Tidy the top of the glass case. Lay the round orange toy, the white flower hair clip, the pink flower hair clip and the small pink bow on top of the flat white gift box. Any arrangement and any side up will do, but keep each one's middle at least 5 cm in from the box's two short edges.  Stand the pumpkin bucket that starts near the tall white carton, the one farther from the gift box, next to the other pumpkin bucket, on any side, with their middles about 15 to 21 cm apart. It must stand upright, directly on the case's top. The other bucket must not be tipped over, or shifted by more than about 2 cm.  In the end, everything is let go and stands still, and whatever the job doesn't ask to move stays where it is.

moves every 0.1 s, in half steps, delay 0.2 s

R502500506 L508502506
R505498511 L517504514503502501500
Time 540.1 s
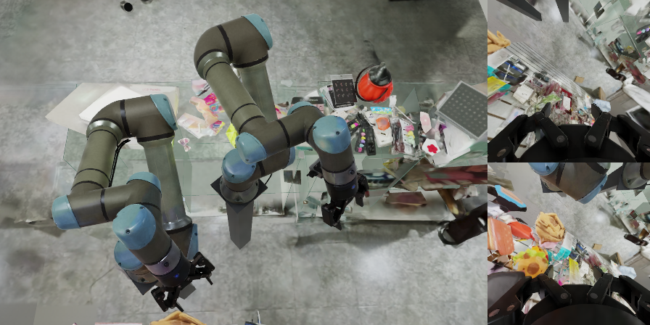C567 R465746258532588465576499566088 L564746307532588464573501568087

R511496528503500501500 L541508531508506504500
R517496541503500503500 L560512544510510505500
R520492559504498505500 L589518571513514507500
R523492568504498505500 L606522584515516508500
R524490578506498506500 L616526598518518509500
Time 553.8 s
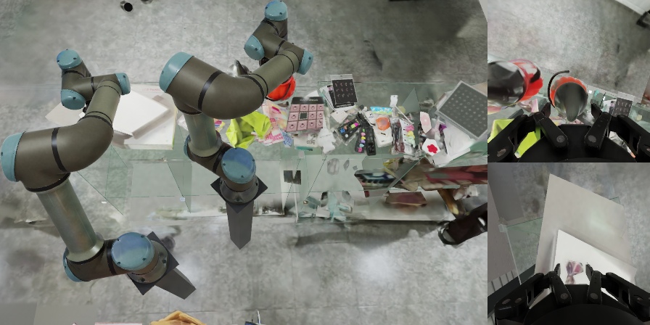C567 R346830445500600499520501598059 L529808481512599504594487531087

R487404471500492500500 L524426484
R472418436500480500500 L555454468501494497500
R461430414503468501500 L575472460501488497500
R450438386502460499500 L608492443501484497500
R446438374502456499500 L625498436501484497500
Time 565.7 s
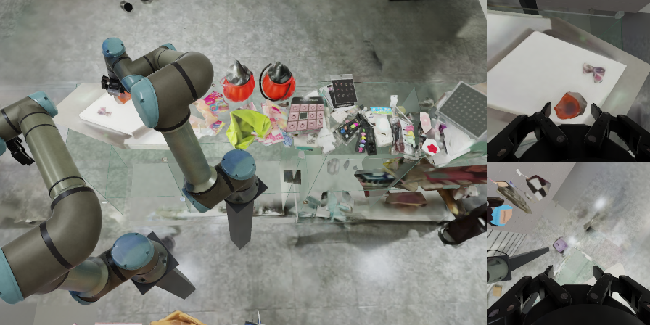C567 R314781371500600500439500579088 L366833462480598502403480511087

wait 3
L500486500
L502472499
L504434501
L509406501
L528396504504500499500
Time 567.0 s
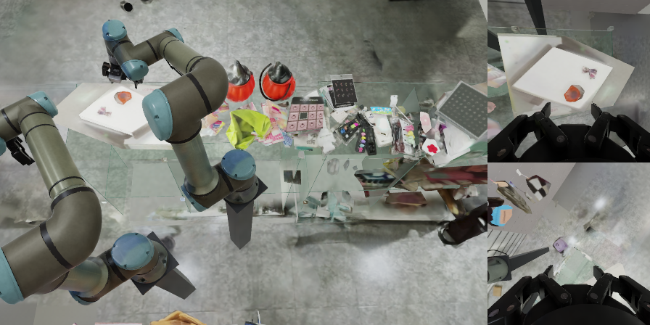C567 R314781371500600500439500579088 L378810462481598505402481510087

L654444504515500495500
L656446504515500495500
L657450501516500497500
L657454501516500497500
L657460499516500497500
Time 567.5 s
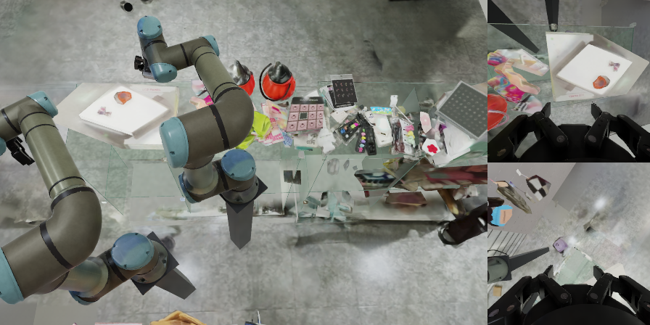C567 R314781371500600500439500579088 L413798463484597517402483508087

L659466499516500497500
L661472498516500497500
L661476498516500497500
L661480498513500496500
L662484496513500496500
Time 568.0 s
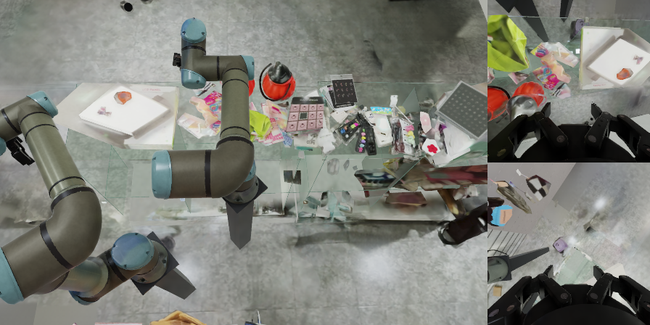C567 R314781371500600500439500579088 L453789463487595530401485505087

L662488496513500496500
L662490496514500498500
L662494496514500498500
L661496494514500498500
L661500492513500496500
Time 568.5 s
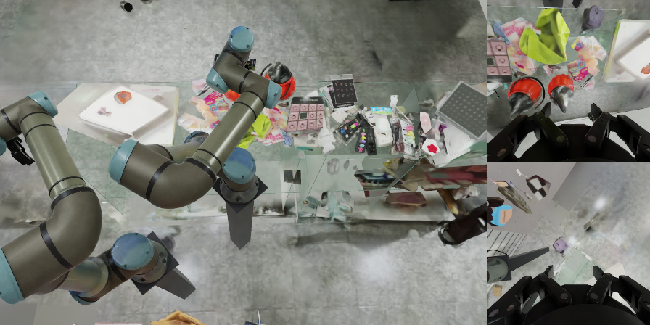C567 R314781371500600500439500579088 L491786462489591540401487504087

L662500487515500495500
L662502483516500497466
L661502479516500497466
L659504473516500497467
L660506469515500495482
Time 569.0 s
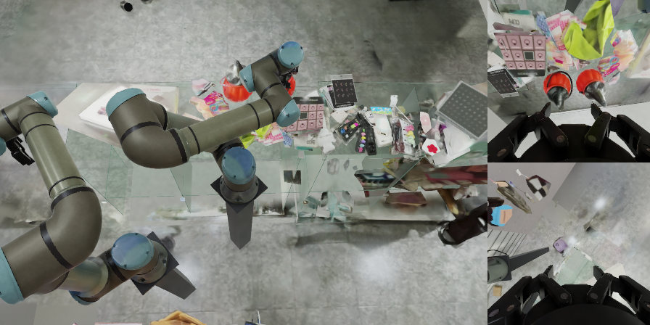C567 R314781371500600500439500579088 L528787459492586550401489502071

L658508463516500497500
L657510459514500498500
L655510454514502498500
L654510450513502496500
L652512444515500495500
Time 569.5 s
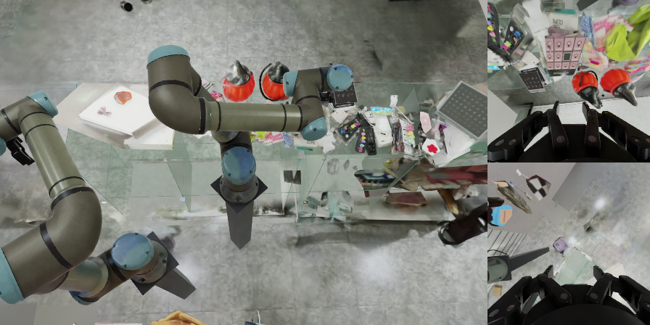C567 R314781371500600500439500579088 L561789451493580559400491501053

L651514440515500495500
L649516435516500497500
L647516433513500496500
L646516429513500496500
L643516428513500496500
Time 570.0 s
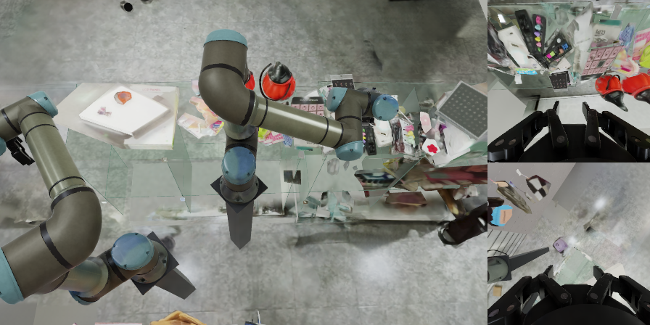C567 R314781371500600500439500579088 L600792436496572569400494501053

L644518424514500498500
L642518424514500498500
L642520424516500497500
L642518424515500495500
L642522426515500495500
